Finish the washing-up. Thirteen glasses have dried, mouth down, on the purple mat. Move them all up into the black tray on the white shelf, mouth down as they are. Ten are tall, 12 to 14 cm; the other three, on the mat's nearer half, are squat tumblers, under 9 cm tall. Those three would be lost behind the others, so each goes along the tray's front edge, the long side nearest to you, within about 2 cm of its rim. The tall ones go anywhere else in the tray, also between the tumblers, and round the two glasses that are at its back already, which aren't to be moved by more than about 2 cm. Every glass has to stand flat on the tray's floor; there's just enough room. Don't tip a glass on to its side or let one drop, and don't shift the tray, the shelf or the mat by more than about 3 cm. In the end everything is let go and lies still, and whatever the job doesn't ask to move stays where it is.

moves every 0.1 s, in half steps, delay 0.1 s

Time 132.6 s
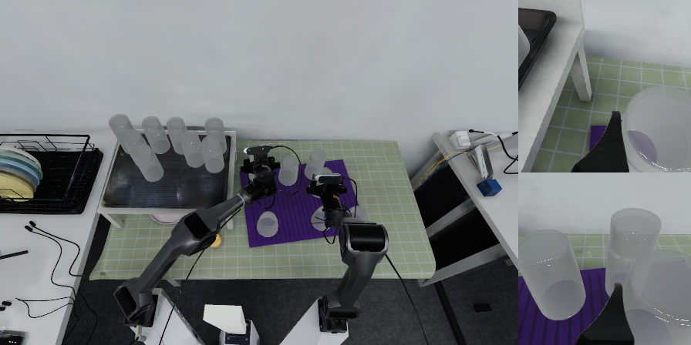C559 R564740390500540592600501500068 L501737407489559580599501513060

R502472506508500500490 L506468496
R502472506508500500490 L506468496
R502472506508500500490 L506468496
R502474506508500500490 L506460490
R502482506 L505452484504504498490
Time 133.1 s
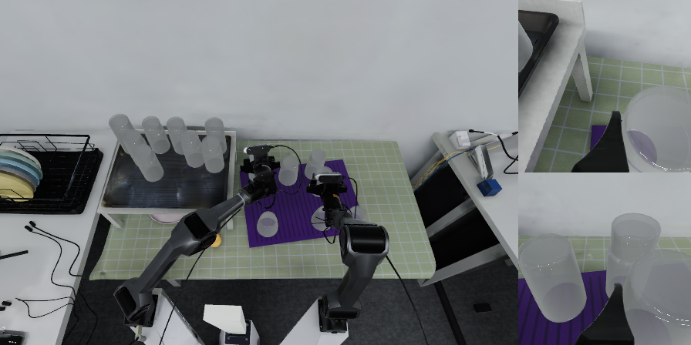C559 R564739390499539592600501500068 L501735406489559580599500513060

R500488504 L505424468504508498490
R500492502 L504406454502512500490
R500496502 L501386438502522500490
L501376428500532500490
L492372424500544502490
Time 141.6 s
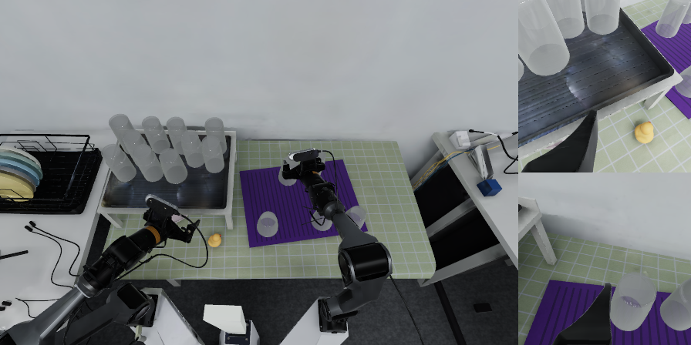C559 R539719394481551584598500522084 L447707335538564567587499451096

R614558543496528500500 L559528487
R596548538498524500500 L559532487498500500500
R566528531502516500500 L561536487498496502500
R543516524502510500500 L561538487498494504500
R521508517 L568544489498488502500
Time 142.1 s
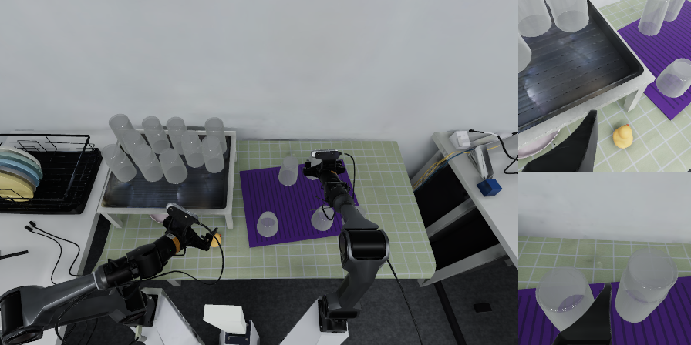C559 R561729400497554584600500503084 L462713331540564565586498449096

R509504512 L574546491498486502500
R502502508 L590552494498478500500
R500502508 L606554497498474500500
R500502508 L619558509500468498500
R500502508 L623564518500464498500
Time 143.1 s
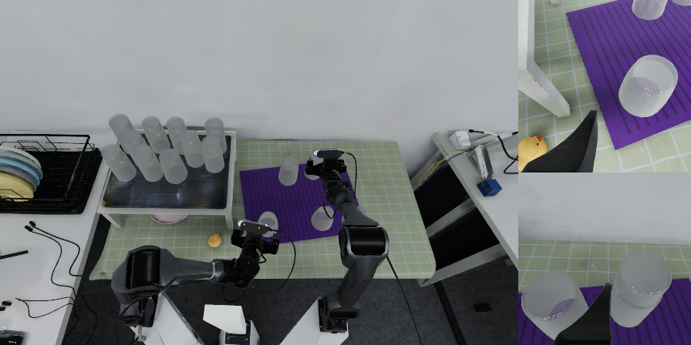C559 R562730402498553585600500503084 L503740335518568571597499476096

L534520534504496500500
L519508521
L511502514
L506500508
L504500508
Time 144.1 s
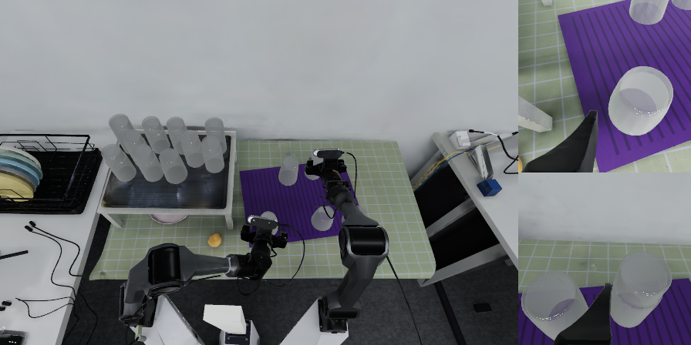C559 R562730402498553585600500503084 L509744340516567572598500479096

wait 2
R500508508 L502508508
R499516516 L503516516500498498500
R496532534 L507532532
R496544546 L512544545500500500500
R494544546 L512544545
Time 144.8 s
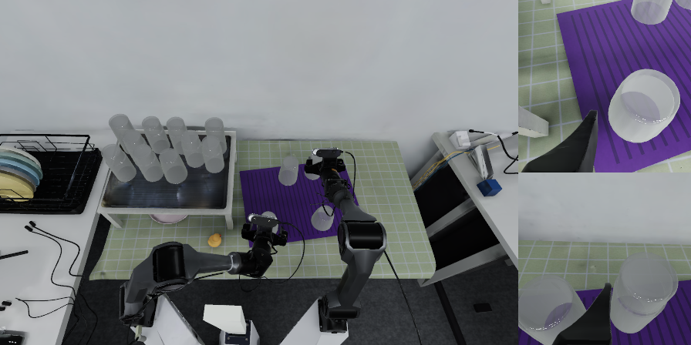C559 R562734406498553585600500502084 L510748344515567573598499480096

R492538538 L512538539
R491526530502496500500 L509528530
R493518524 L507522522
R493512516 L505514514
R493508512 L504510510
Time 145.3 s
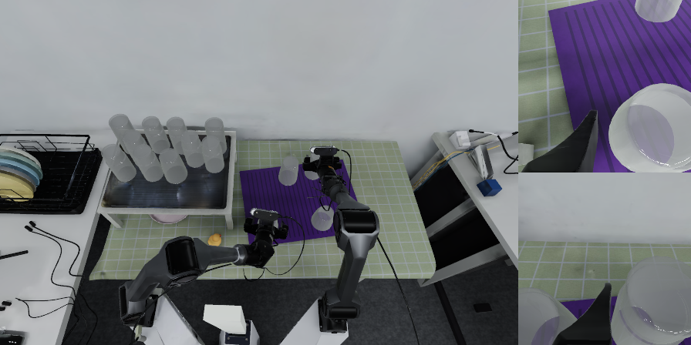C559 R562741413498553585600501502084 L511755351515567572598500480096

R494504506500498498460 L502504506500500500460
R494500502500498498460 L502502502500500500460
R494500500500498498469 L500500500500500500470
R496500498500498498479 L500500500500500500482
R496500498500498500479 L500500500500500500482
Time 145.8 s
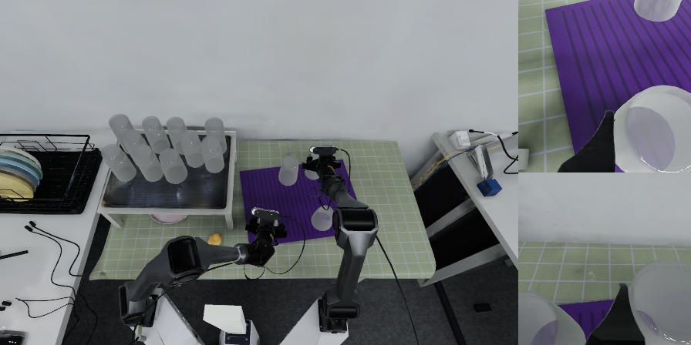C559 R562742414497553585600501503060 L512756352515567572598500479070

R496500500500498500479 L500500500500500500482
R496478500 L500480500
R498458498 L500460498
R498442498 L500442498
R498426500 L498428500
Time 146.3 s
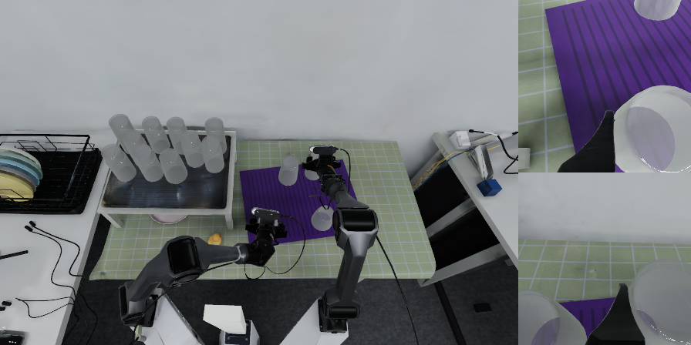C559 R561742413497555583600501503060 L512756351515568571598500479070

R498430506508500500490 L498436504
R498440508512500499490 L496452504
R498452508512500499490 L496468504
R498460508510500500490 L496474504
R498460508510500500490 L496474504
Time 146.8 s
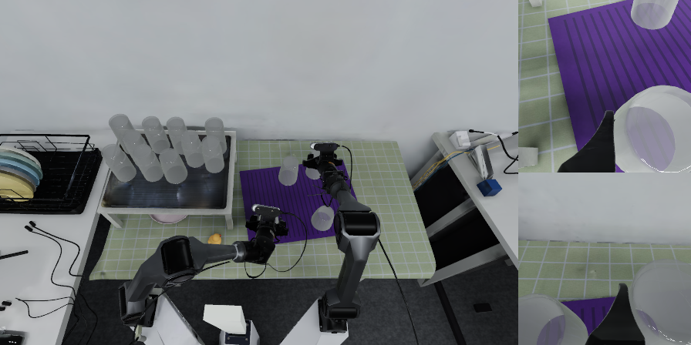C559 R562737413497557582600501503060 L512750351515569571598500479070

R498460508510500500490 L496474504
R498466508508500500490 L494468494504500498490
R498476506506500500490 L491466482
R498488504 L474452455500510500490
R500496500 L457442430500516502490
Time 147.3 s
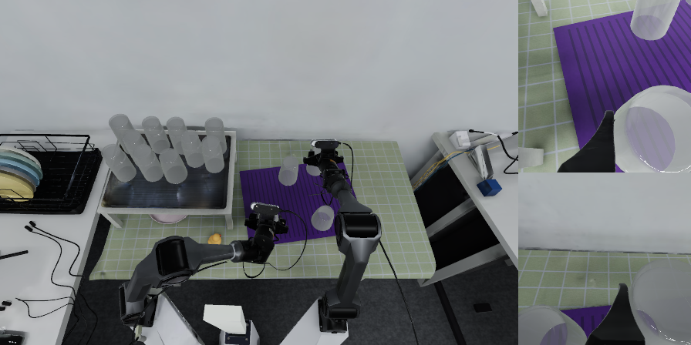C559 R562733414498553584600500503060 L511744351516567572598499479070

R498490490 L436432415500530504490
R495482480 L424426409500542504490
R486462449500496500490 L412430420500552504490
R478452421498494500490 L409438428500558502490
R463442398494490500490 L415454442498552502490
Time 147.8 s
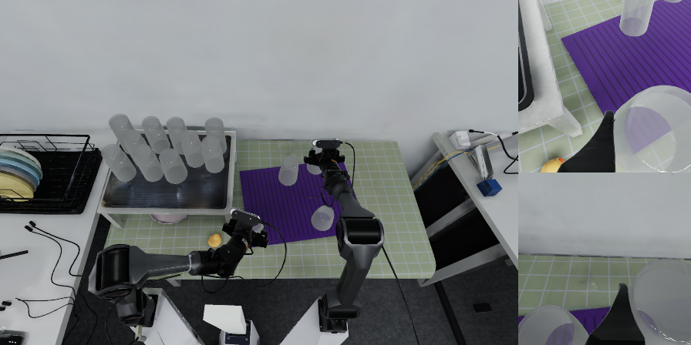C559 R561726410497551586600500503060 L495726336532566567590500457070

R451434388494488500490 L424466453498546502490
R431436389494482500490 L434476467498536502490
R417442394494478500490 L445482473498532502490
R401450400494472498490 L453484478500526500490
R394458407492468498490 L455486482500522498490
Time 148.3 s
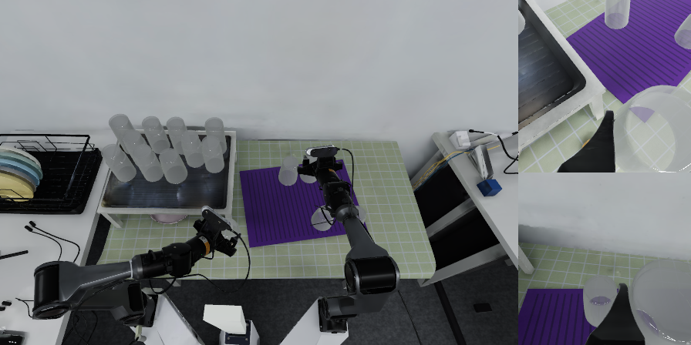C559 R547708389487550586599500515060 L478717329547568557577501436070

R384464415492464498490 L457486484500518498490
R378468422492462498490 L459486488500516498490
R371470430494462498490 L457484490500512496490
R367466438496462498490 L454484492500510496490
R363468446498464500490 L434480497500498496490
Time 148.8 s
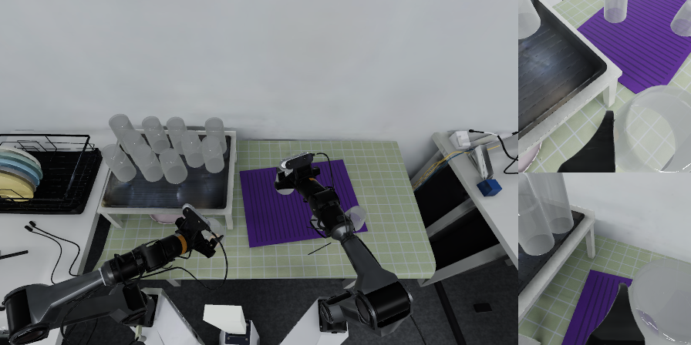C559 R518696371462552577590500544060 L465713327551568552571501430070

R362470452498468498490 L414476500500488498490
R358478461496474498490 L390476509500470498490
R354490469496478498490 L377476514500456498490
R359502481494490496490 L375476520502446498490
R363508490494500496490 L379476526502440496490
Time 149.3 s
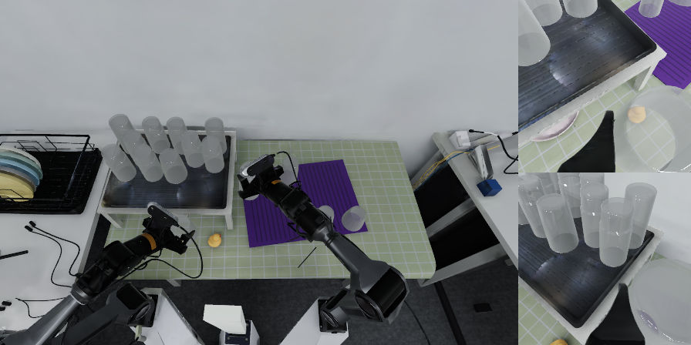C559 R490689362447551568580501561060 L443709328539569560583501445070

R366514508496514498490 L387476531504440496490
R365518522496522498490 L392474535506440496490
R376524548498524496490 L394478541508440496490
R387530567498520496490 L392480547508440496490
R422530580500516494490 L387484561508442498490
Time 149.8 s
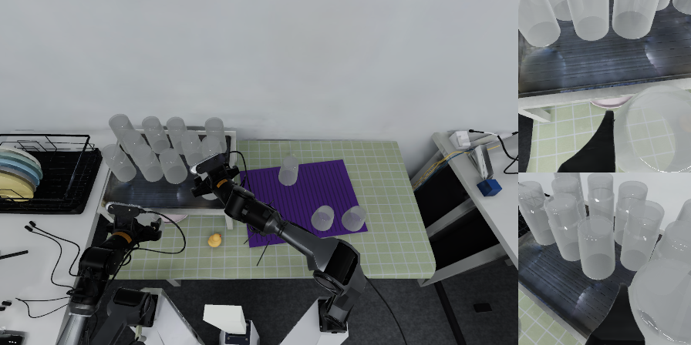C559 R459689365451551571583503555060 L417706333508570571599501488070

R452526586500514494490 L379490578508442498490
R477522567500510492490 L389496601510454498490
R492518550498508492490 L399500617512464499490
R501516528498506494490 L427498619514480499490
R505516514498504494490 L451494614514490501490
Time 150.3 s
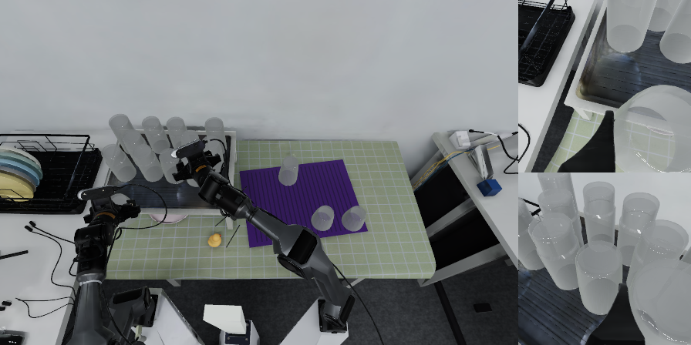C559 R449692378456552573587503550060 L395709347484571568597501523070

R506516508500502494490 L470492589512496501490
R506514508500502494490 L481488567512498501490
R506514508500502494490 L488488545510498502490
R506514508500502494490 L493488530510498500490
R506512506 L495488524510498500490
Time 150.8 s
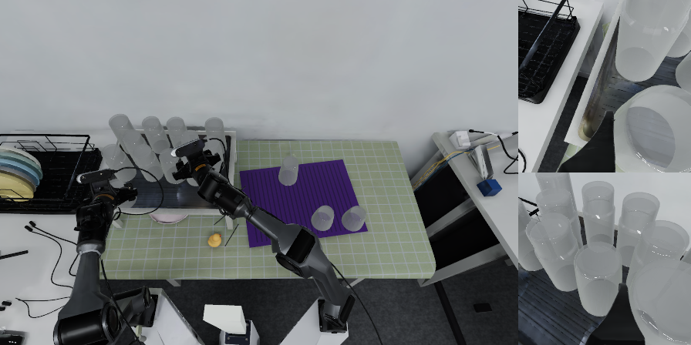C559 R449692379456552573587502550060 L390710359482571568597501525070

R506508506 L497488522510500500490
R504504504 L497488522510500500490
R502502502 L497488522510500500490
L497488518510500500490
L499492512506500500490
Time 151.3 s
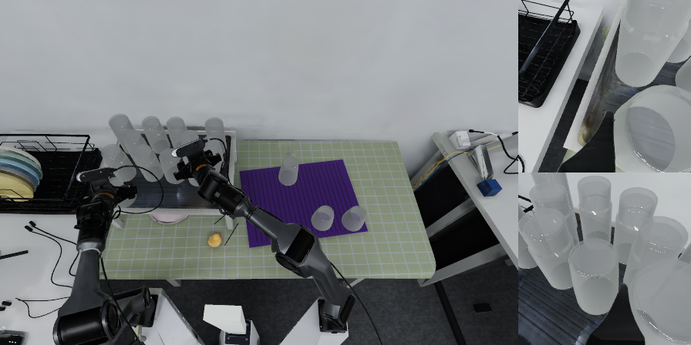C559 R449694379458553574587501549060 L390709361482569570597500525070

L500496506
hold
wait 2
R494506508 L500504510
R489508519 L503508522500504500490
R489522521 L501522524
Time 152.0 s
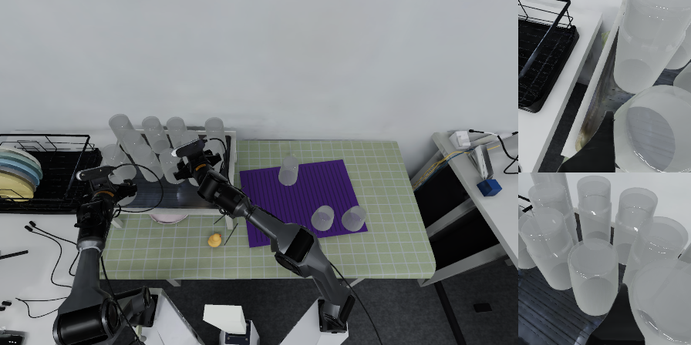C559 R449694380458553574587500549060 L389709363482568571597499525070

R491532518 L503534520
R492534510 L505538512
R492532506 L506542504
R494524502 L504536498
R496516502 L504528496
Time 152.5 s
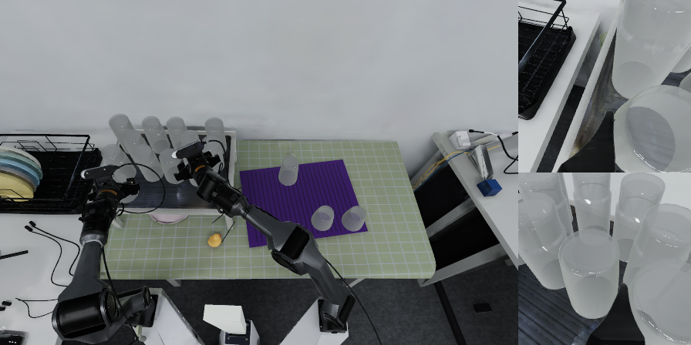C559 R448701383459554574587499549060 L389714366482567572597499524070

R498506502500498504514 L504518496498502500514
R498506500498498502508 L504514496498502500509
R498506500498500502505 L504512494
R502514498 L506518490494500498500
R502516498 L505522488492500498500
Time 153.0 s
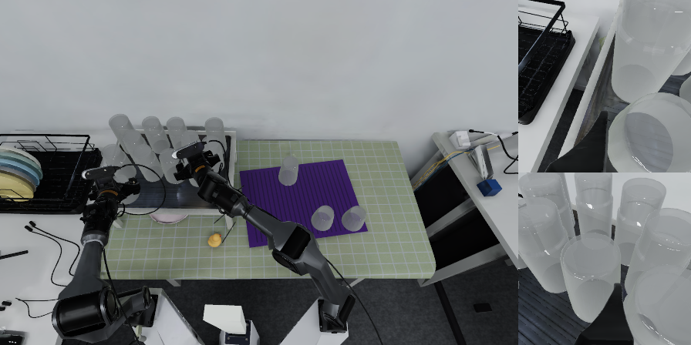C559 R447700383457551574587500550068 L389714367482565574597500524079

R500516498 L505520488492500498500
R504510490 L507514480492500498500
R505504482496500498500 L507506474492500498500
R514484467496498498500 L510486459496500498500
R524466457498496498500 L512468449
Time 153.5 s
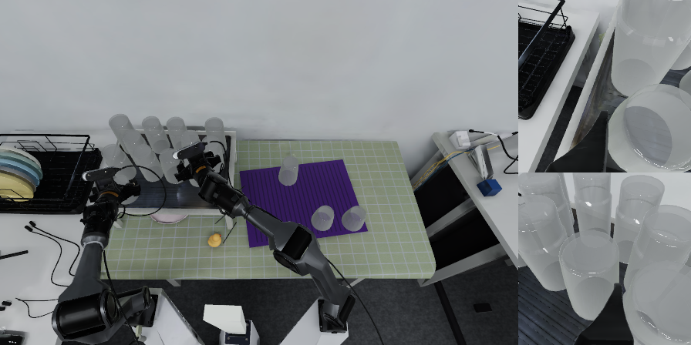C559 R448700382457552574587500550068 L390714365482566573597500524079

R546454446500490498500 L514442423506498502500
R565452439500486498500 L516426403512496503500
R588472452502480500500 L505418384518488505504
R601492467502476502500 L496420374520482507500
R606520493504478502514 L474436369518470507510
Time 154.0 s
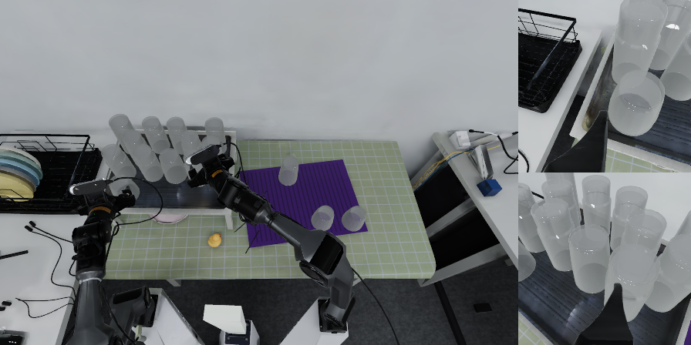C559 R461690372451551571582500557068 L392698349479557580597500526081

R600536507504480502514 L456452368516458505508
R603554519506492504517 L449474384510454504505
R611564529506502506511 L451488402504454502500
R618572539508516506505 L463502432498464500500
R622576546510524506500 L472506451498474498500
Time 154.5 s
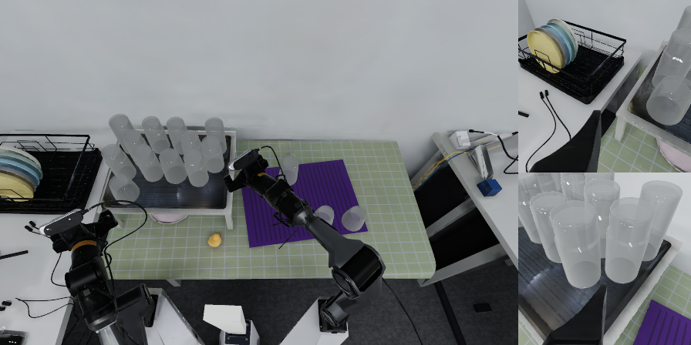C559 R485699374445548569578500562091 L384687325454545577586500552091

R620578550510530508500 L485506473498484498500
R621580552510532508500 L493504484498492498500
R619582555508532506500 L496506492
R619590559506532506500 L498506494
R617594557504532504500 L498504494
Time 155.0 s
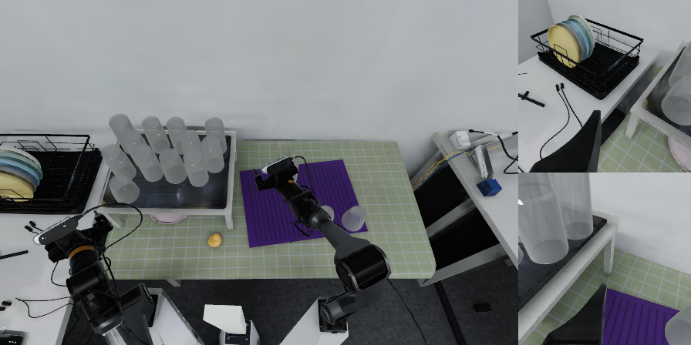C559 R512715385460541582590500544091 L382687321448545573581500558091

R613594555504532504500 L498504494
R596582548504526502500 L500504496
R584570540502522502500
R559552527500516500500
R541538516498512500500
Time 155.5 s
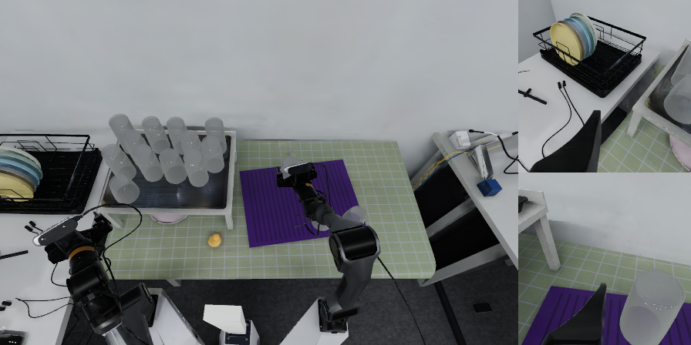C559 R533730395476537590596500526091 L381688321447546571580500559091

R520526507498506500500
R512520503
R508516502
R506516500
R504516498
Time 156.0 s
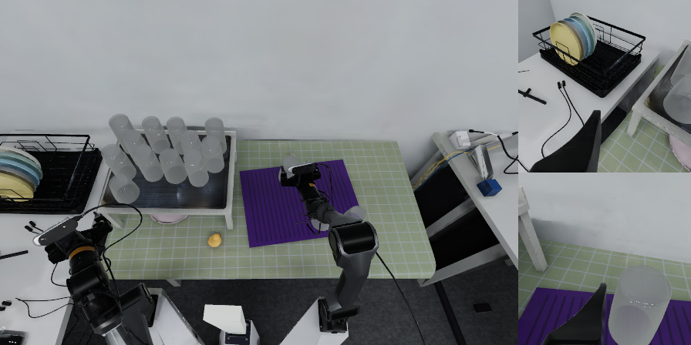C559 R536732397478536591597500523091 L381688321447546572581500559091

R504516498
R504514498
R502508500
R502504500
hold
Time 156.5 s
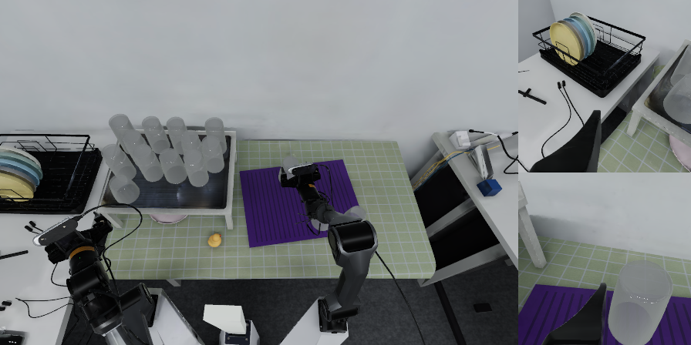C559 R536734397479537590597500523091 L381688321447546572581500559091

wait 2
R498508508
R495516516
R492530534
R486534551
R484530553
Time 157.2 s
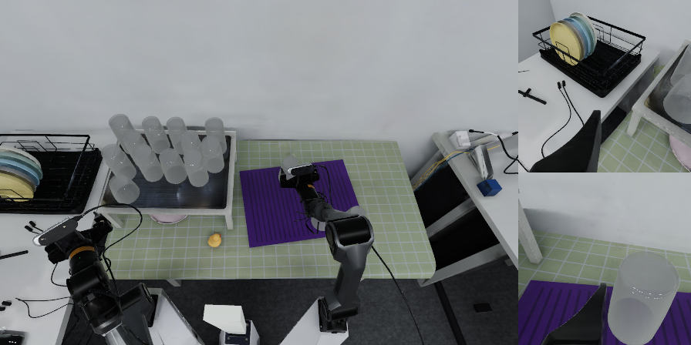C559 R536739399479539590597500522091 L381688321447546572581500559091

R484526547
R486516537
R487508531
R489500523
R489496519
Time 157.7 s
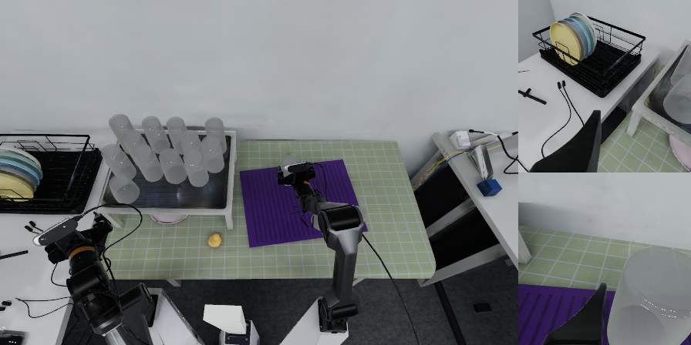C559 R535747406480540590598500522091 L381688321447546572581500559091

R491492514504498502460
R490490510504498502460
R490488508504498502470
R492488506504498500479
R492488506504498500479
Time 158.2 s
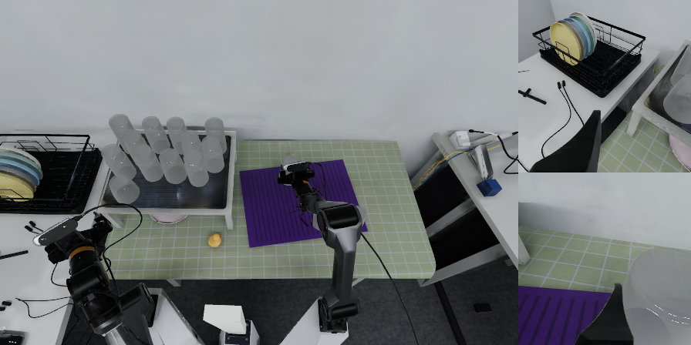C559 R535748407480539590598500522068 L381688321447546572581500559091

R492488506504498502479
R492468506
R494446506
R496432504
R496416504506498502490
R496426506510498502490
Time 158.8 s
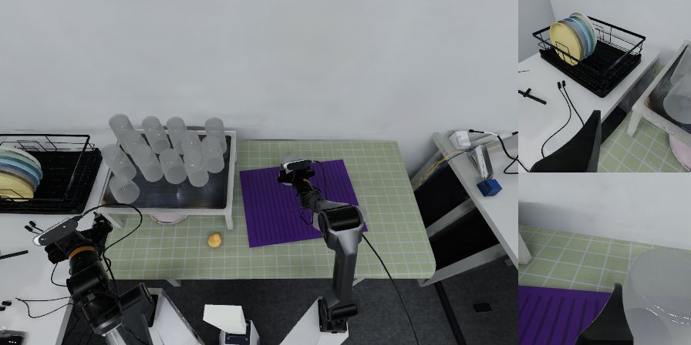C559 R534745407479542589597501522068 L381688321447546572581500559091

R496444508510498502490
R496462506508500502490
R496468506506500502490
R496466506508500502490
R498464506508500502490
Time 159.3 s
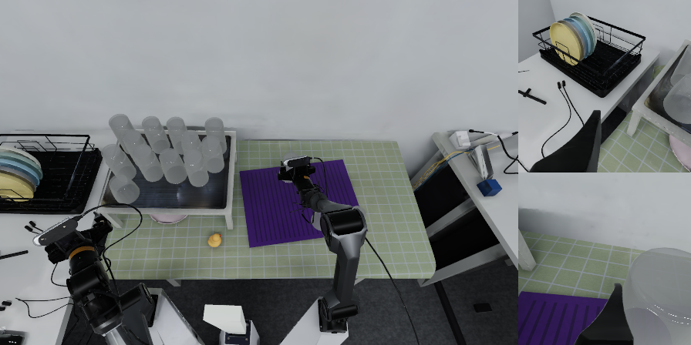C559 R534741407479541589597500523068 L381688321447546572581500559091

R492458498508498502490
R484460491506496502490
R465446470502492500490
R446436448500486500490
R429424429498480498490
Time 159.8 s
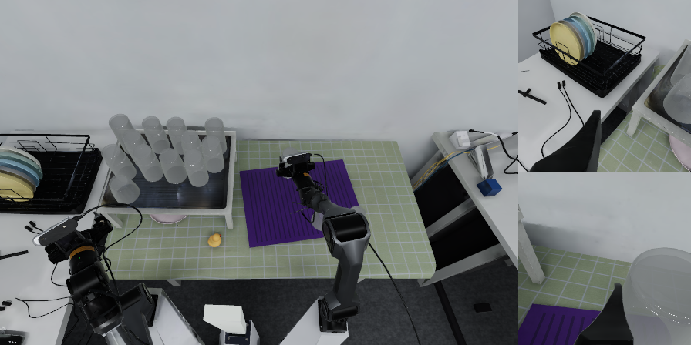C559 R531731406476537590597500526068 L381688321447546572581500559091

R422418420496478498490
R416416416496476498490
R412418414496474498490
R410424414496472498490
R406426414496472498490
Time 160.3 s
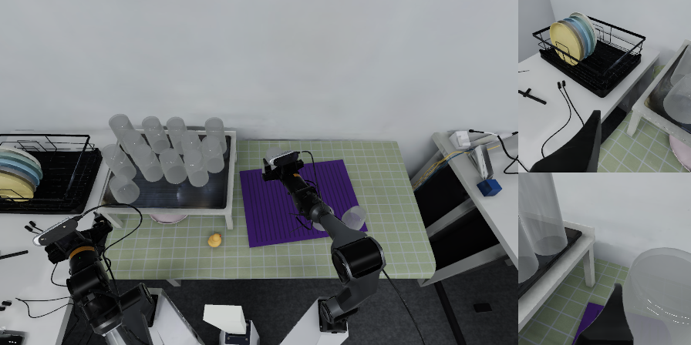C559 R511709389460536584590501543068 L381688321447546572581500559091

R400428419498470498490
R394428421500468498490
R384440421500466498490
R378450424498466498490
R370466426498466498490
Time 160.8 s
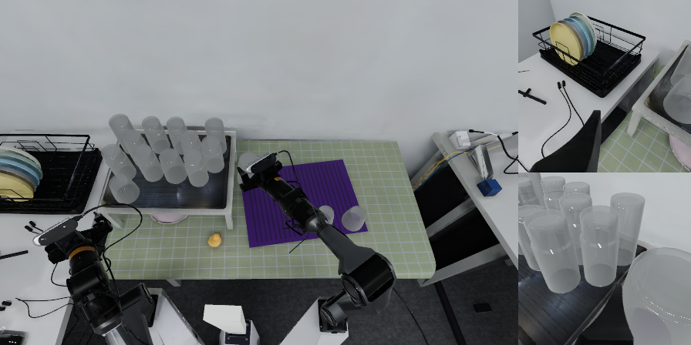C559 R490696374443537574579501561068 L381688321447546572581500559091

R367476430500466498490
R361494440500468498490
R359508446498470496490
R356516455498472496490
R352520461498476498490
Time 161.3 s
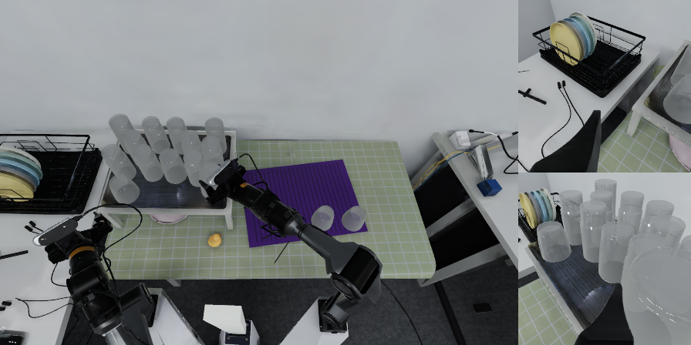C559 R461690360427536558563500578068 L381688321447546572581500559091

R351522475500482498490
R351524485500488498490
R358526507500494498490
R365526522500496498490
R394522539
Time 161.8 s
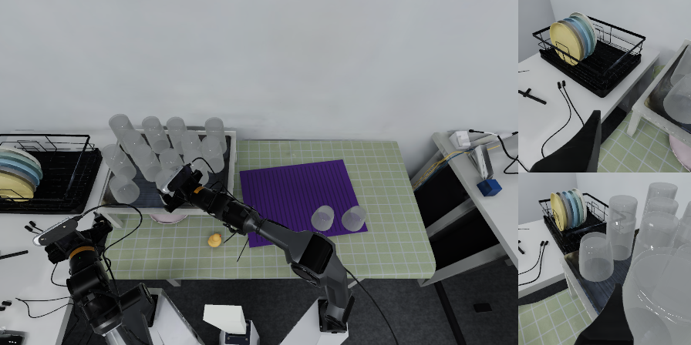C559 R430694357421536550554501584068 L381688321447546572581500559091

R418518546
R446512535
R465508524
R482506511
R494504506
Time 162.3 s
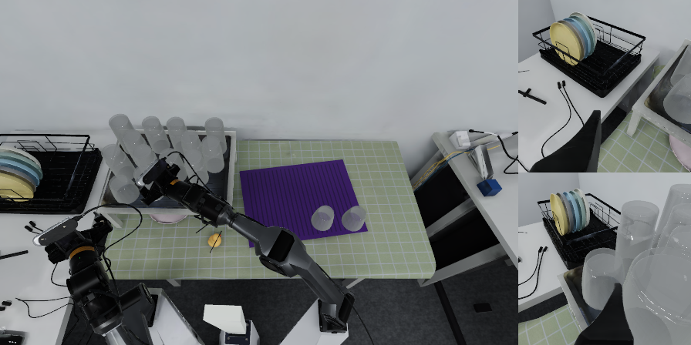C559 R414697364421537549553501585068 L381688321447546572581500559091

R498504502
R500502502
hold
hold
R492510508
R487518513
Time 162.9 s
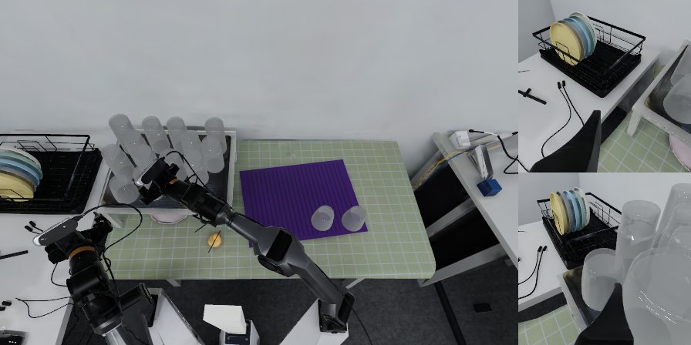C559 R414698364421538549552500585068 L381688321447546572581500559091

R489534513
R492550508498500496490
R494548506
R496542504
R498530502
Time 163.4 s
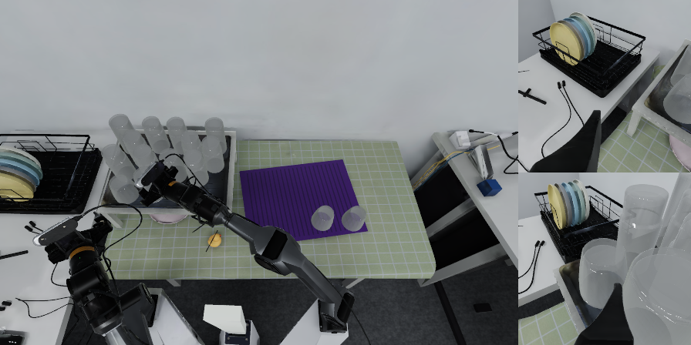C559 R412705365421539548552500585068 L381688321447546572581500559091

R500522504
R500510504500500502514
R502508502500500500509
R502508502500500500505
R504516502
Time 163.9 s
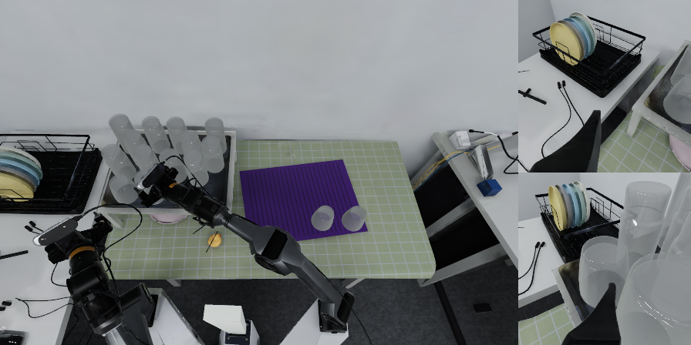C559 R411705365420537548552500586077 L381688321447546572581500559091

R504526502496500494500
R504530502496500492500
R510524496496500492500
R516518489496500492500
R529494479496500494500
